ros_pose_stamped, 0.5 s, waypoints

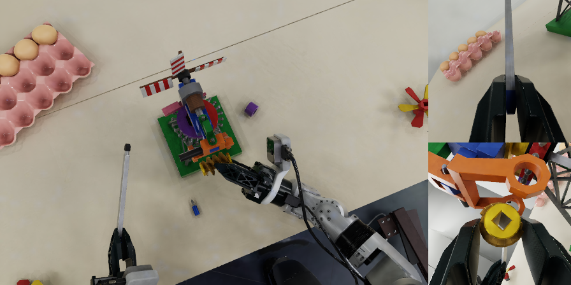R 300 -11 110, 60 72 35, 49 2 -87, 32. L 249 181 74, 98 -18 -7, -19 -83 -53, 8. Camera 141 53 829, 26 -9 -96, -33 -94 0
right_pose: {position: {x: 0.3001, y: -0.0111, z: 0.1098}, orientation: {x: -0.562, y: 0.090, z: -0.417, w: 0.708}}
right_gripper: {position: 0.0324}
left_pose: {position: {x: 0.2492, y: 0.1810, z: 0.0737}, orientation: {x: -0.682, y: 0.264, z: -0.669, w: 0.130}}
left_gripper: {position: 0.0078}

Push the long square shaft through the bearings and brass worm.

right_gripper: {position: 0.0005}
left_pose: {position: {x: 0.2649, y: 0.1866, z: 0.0877}, orientation: {x: -0.564, y: 0.432, z: -0.692, w: 0.129}}
left_gripper: {position: 0.0000}
